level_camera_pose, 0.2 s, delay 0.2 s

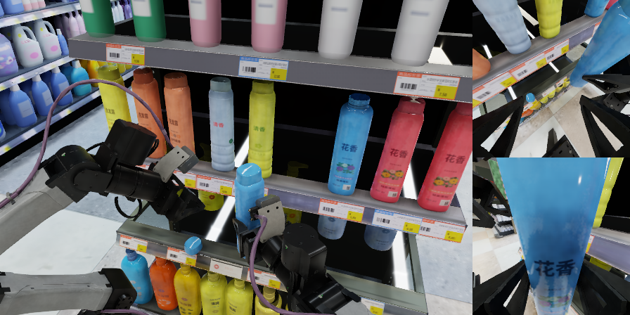R 28 505 535, -46 2 89, 89 -3 46, 56. L -102 459 556, 65 61 45, 59 -2 -81, 82. Camera 765, 0 55 84, 100 0 0
R507626384454502589589497546056 L475615389565561545559498419082

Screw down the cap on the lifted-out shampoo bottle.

R514619384477506597597495523016 L471628392559562551566499425083
